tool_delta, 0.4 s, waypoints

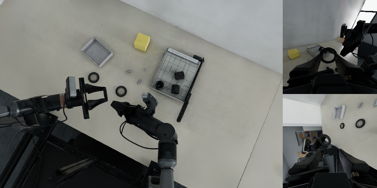R -83 837 114, -76 47 45, 41 88 -24, 53. L -147 851 164, 97 15 19, 22 -21 -95, 42. Camera 1101, 0 98 19, 100 0 0

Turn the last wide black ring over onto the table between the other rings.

R580591504455514464500 L450417549534452503487
